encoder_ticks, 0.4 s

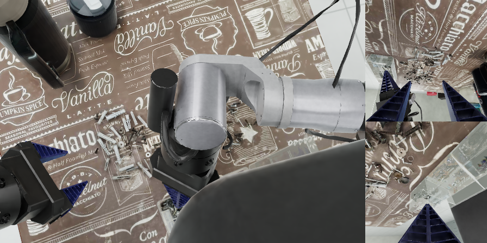R joints -48 -21 61 -94 -69 85 26, 158 37 52, -37 20 -91, -68 -72 12, 2. L joints 2 74 -16 -131 76 54 -57, 255 192 136, 16 -44 -88, 94 34 0, 59. Camera 142 35 896, 18 -5 -98, -27 -96 0
1506,1804,2739,975,1267,3017,2345,2,2068,2886,1862,557,2910,2664,1397,59

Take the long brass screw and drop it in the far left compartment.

1513,1808,2743,995,1269,3005,2327,10,2068,2886,1862,557,2910,2664,1397,60
